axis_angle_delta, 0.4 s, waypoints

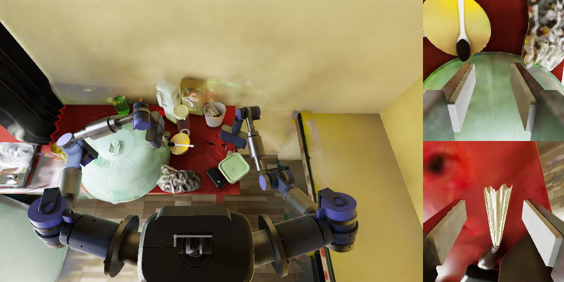R 512 -157 37, -18 9 -98, -45 -89 0, 49. L 470 199 213, -2 -14 -99, -100 4 1, 30. Camera -92 -32 1332, 46 -1 -89, 0 -100 1

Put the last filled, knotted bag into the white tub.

right position: -0.5 -0.1 -1.7; rotation: -0.03 0.00 -1.00 1.1; gripper: 4.8
left position: 0.0 0.0 0.0
